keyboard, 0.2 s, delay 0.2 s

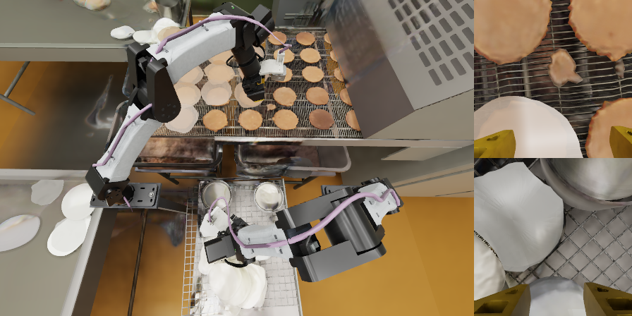R -33 703 -11, -23 94 24, 64 -4 77, 33. L 85 471 437, 43 90 -4, -8 -1 -100, 58. Camera 926, 0 93 36, 100 0 0

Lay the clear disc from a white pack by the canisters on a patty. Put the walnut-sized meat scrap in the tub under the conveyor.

R> x1 L> x1
